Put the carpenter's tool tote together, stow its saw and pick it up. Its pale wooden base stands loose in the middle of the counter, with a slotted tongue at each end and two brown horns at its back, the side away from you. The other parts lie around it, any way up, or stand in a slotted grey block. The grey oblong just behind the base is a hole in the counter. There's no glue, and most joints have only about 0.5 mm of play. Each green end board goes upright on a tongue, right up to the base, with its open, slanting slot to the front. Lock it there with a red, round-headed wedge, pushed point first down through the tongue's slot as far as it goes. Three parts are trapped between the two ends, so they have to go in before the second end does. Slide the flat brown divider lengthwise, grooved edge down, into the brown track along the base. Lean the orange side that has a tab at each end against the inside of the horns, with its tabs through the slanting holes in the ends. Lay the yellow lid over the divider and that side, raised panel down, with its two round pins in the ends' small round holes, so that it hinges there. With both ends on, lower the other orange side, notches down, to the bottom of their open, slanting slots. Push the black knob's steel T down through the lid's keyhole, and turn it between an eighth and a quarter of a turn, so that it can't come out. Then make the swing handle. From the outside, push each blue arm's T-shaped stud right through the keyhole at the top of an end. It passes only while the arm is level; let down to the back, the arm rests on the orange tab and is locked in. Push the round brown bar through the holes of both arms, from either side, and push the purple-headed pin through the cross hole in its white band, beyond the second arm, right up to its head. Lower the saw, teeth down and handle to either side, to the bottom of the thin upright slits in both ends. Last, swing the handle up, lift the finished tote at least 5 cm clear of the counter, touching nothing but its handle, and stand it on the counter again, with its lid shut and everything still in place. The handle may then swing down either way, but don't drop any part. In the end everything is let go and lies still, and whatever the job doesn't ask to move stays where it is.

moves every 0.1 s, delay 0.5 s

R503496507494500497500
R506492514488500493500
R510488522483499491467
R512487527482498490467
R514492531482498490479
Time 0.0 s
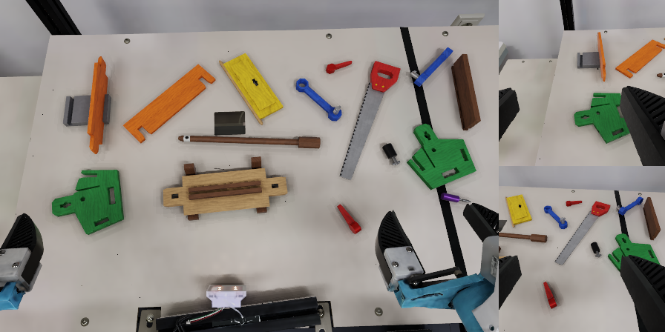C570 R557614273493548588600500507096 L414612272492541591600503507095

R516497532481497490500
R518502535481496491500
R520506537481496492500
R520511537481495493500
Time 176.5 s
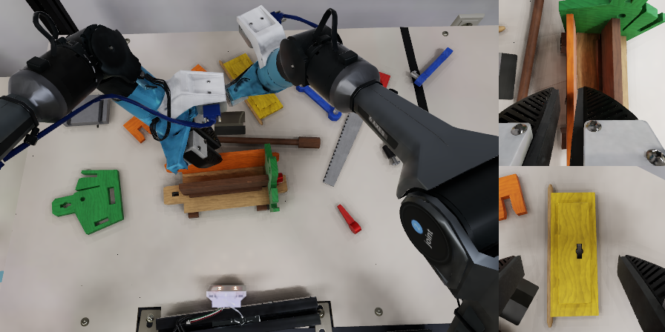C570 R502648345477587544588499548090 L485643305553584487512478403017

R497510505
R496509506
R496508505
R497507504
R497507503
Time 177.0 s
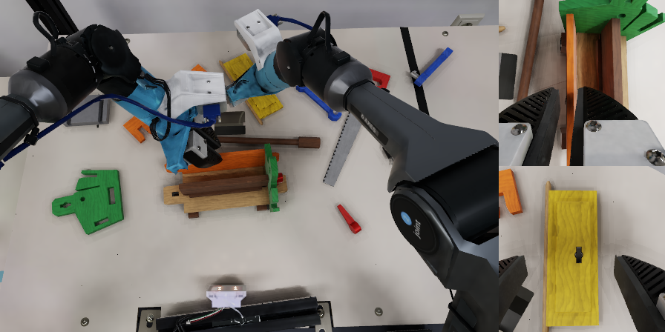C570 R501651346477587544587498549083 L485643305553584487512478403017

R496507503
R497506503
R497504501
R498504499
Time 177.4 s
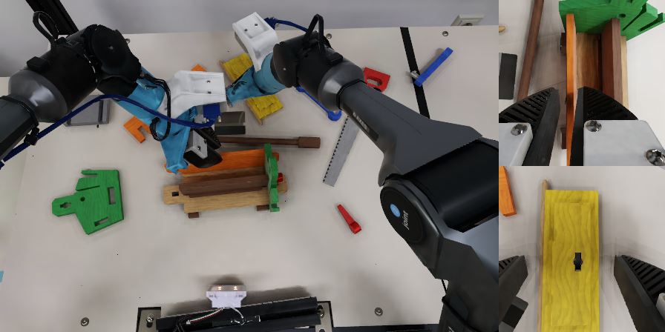C570 R500655348477587544587498550083 L485643305553584487512478403017

R499504498
R499504498
R499504497499501501461
R500504497499501501461
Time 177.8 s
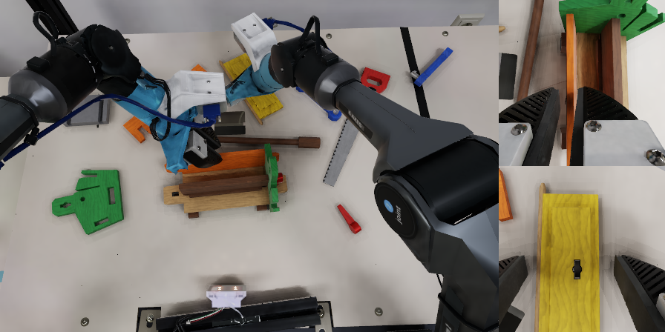C570 R499656350477587544587498549083 L485643305553584487512478403017

R501503497499501501474
R502503497499501500485
R502503497499501500485
R501503497499501500485
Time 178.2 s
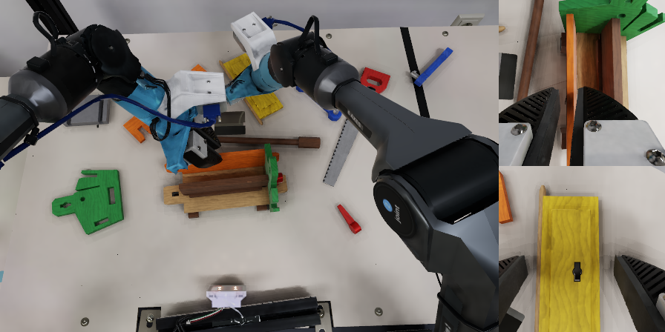C570 R499656350477586545587498549077 L485643305553584487512478403017

R501503498
R501503498
R501503498
R501503498
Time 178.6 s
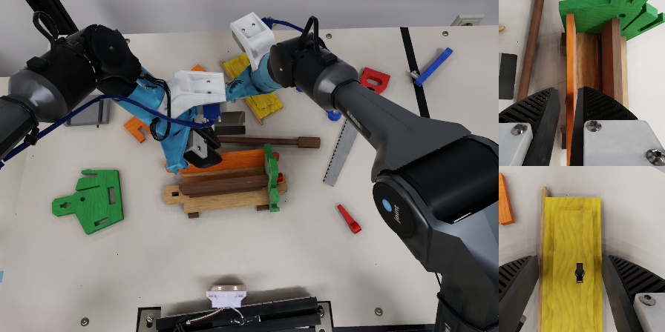C570 R499656350476586545587499549060 L485643305553584487512478403017

R501502498
R501502498
R501502498
R501502498
R501502498
R501502498
R501502498
R501502498
R501502498
R501502498
R500502498
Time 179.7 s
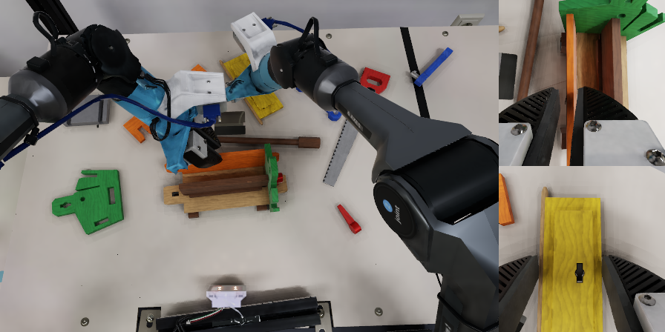C570 R499656350476586545587499549060 L485643305553584487512478403017

R500502499
R500502499
R500501499
R500501499
hold
R500486499 L510487488507499499500
R500471499 L519475475513499498500
R500462500 L525472473520498497500
R499454503 L526476476522496496500
R502445504503504506490 L521484486523494496540
R505436504504510512490 L517488493524492495540
R508435502503515516490 L513488498524491494540
R511440499502518518490 L511487500524491493540
R513450496500518518490 L508485503524492492534
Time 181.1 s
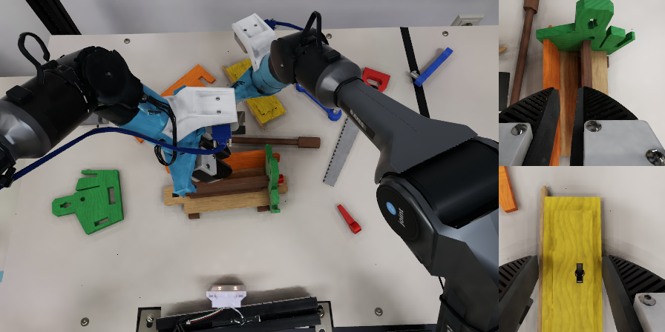C570 R500655346478590539588501548060 L491635297554584499510492401017

R512456494499518518490 L506483504524492491518
R511457493499518518490 L504481505524493490505
R510457493499518518490 L503479505524493489500
R510457494499518517490 L502476506524493489500
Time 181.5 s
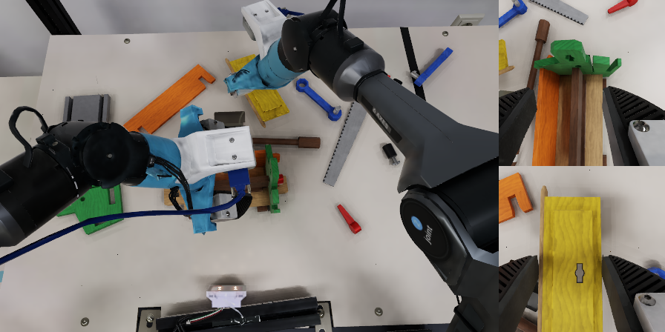C570 R502644342475590536592510538060 L497630292558578523516516403069

R510457494500518517490 L501474506524493489500
R510458493500518517490 L500472507523493487500
R509458492500518518490 L500470506523494487500
R508459492499517518490 L501467506524495487500
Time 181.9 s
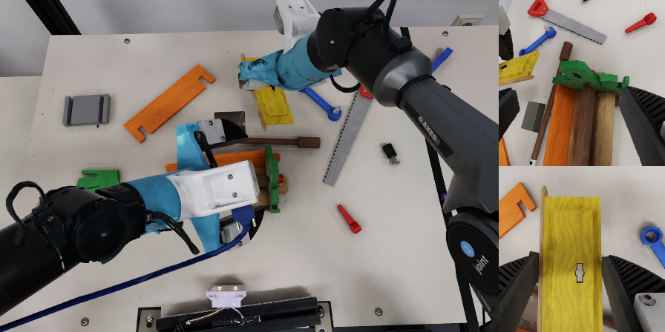C570 R507637335469589533595527515060 L500625291563564545525538411094

R508459492499517518490 L501466506524495487500
R508459492499517517490 L507469515523494488500
R507461493500517516490 L512476521522494490500
R505466498502512512490 L512486518516495493500
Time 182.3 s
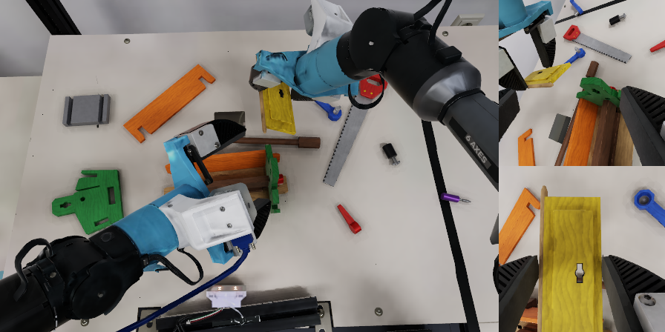C570 R510631329462587532590542493060 L501617292566543562535555424094

R505467498503512512490 L507491511510497496500
R505468498503511511490 L504493505505499497500
R506468498503511511490 L502495503503500498500
R504471504505508508490 L502497502
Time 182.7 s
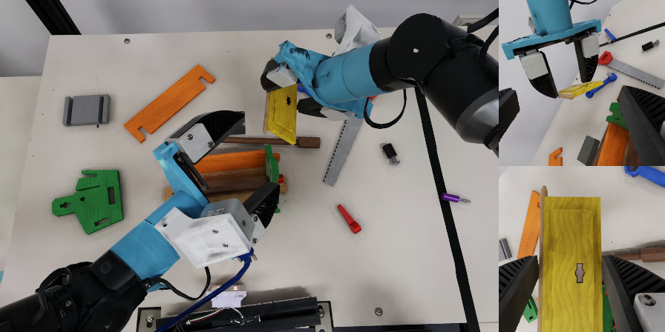C570 R512624322454583532579554471060 L502607294566518573546567441094

R504472505505507507490 L501497503
R503473505506506507490 L501498503
R504473504505507507490 L500498503
R504473504505506507490 L500498502
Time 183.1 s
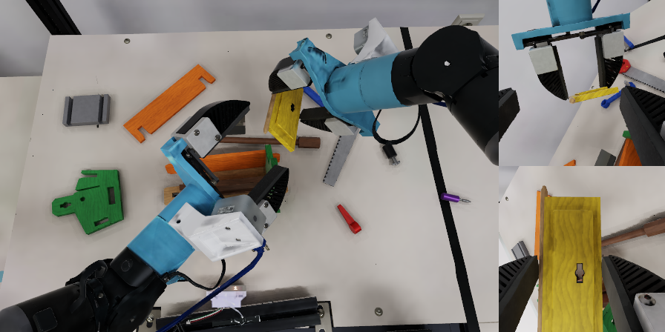C570 R513621317449580532568560458060 L504605298565509576550570449094

R504473504505506506490 L500498501
R504473504506506506490
R503475506507505505490
R503477508507504503490
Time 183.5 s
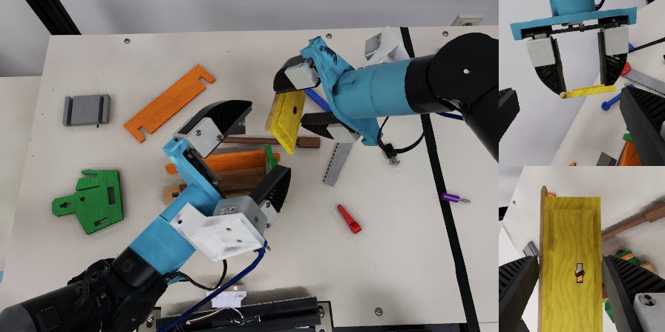C570 R514618315447578533561563451060 L505605298565508575550571450094

R503479510508503502490
R503479511508502501490
R503479511509502501490
R503479512509502501490
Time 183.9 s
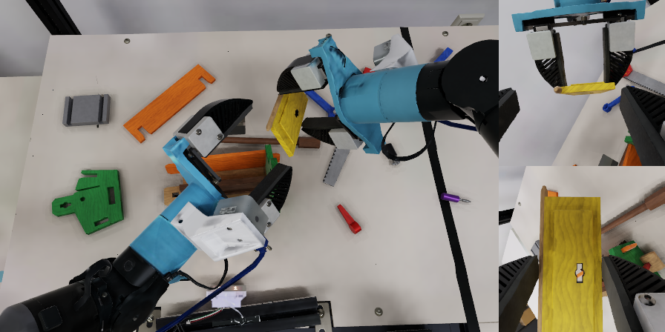C570 R514616312444576534554564446060 L505604298565507576550571450094

R503481511508501501490
R502486510506501500490
R501490508505501500490
R500495505
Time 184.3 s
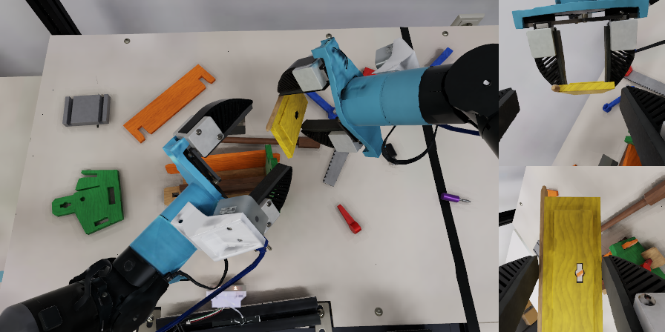C570 R514616312444575534553564445060 L505604298565507576550571450094

R500498502
hold
hold
hold
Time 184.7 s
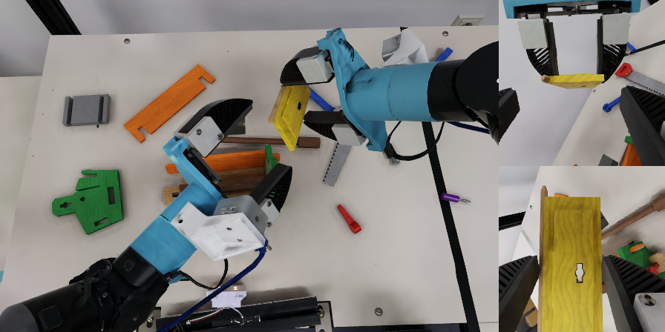C570 R515612314443573539551568448060 L505604298565507576550571450094

L506499506501501499486
L511498510501502499486
L511497509501502498491
L511498508
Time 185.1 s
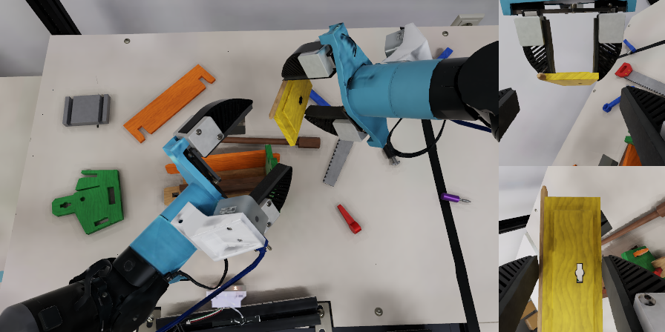C570 R515611315444572541551569449060 L505604298565507576550571450094

L510500508
L509501508
L508500507
L507501507
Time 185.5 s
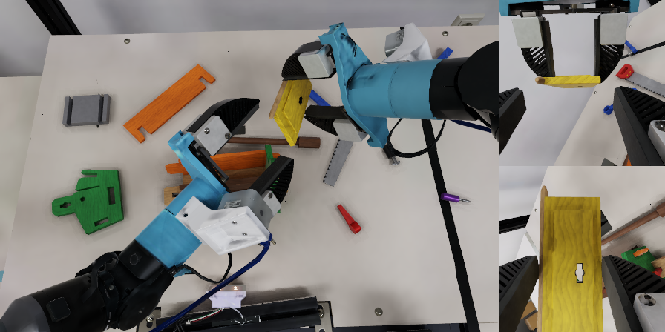C570 R515611315444572541551569449060 L507604300566506575550571450082

L507501506
L507502506
L506502505
L504502503
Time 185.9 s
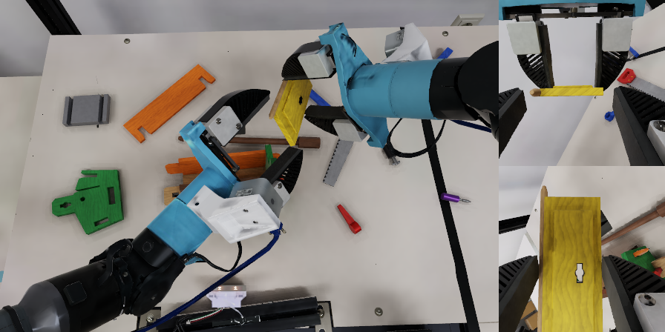C570 R515611315444572541551569449060 L510604303566505575551571450081

L502503500
L501504499
L501504499
L501504499499501501460
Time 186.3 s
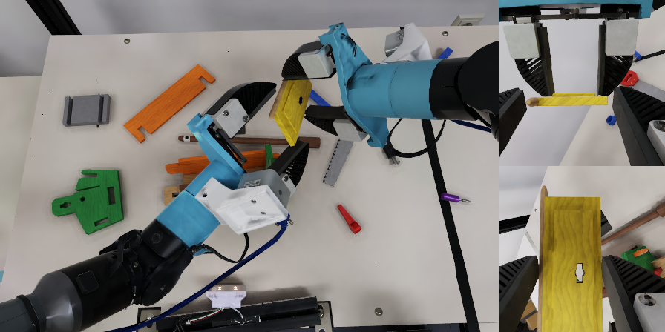C570 R515611315444572541551569449060 L512604305566504575551571451081

L501504499499500501460
L501503499499500501460
L500501500499500500460
L499501501500500500460
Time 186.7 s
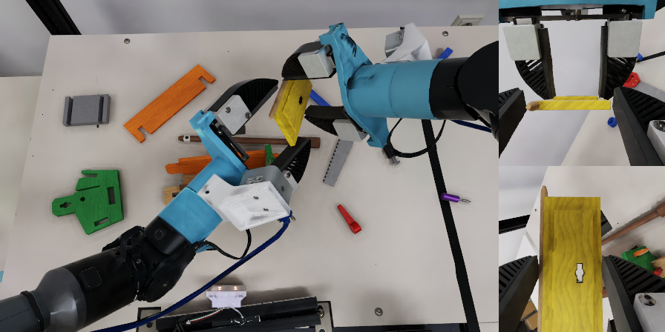C570 R515611315444572541551569449060 L512603306566504575551571451081

L499501500499500500460
hold
hold
hold
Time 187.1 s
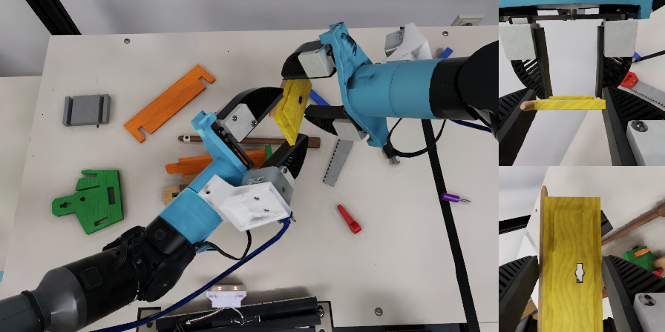C570 R515611315444572541551569449060 L513604305567505574551571450060

hold
R500501499499499500515
R500501499499499500515
R500501499500499500511
L500496500
L500494501503499499490
L500494501
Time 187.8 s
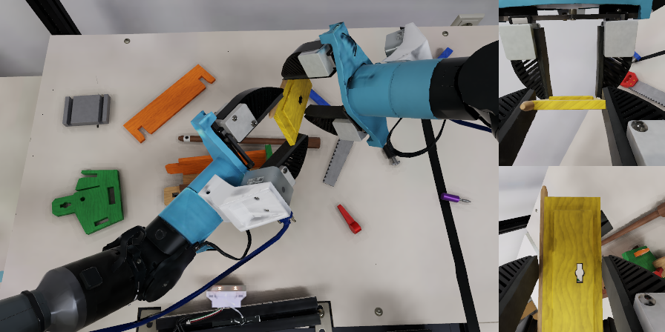C570 R515611315444572541551569449061 L513604305567505574551571450060

L499495501
L499496501
L499498501
R508492495
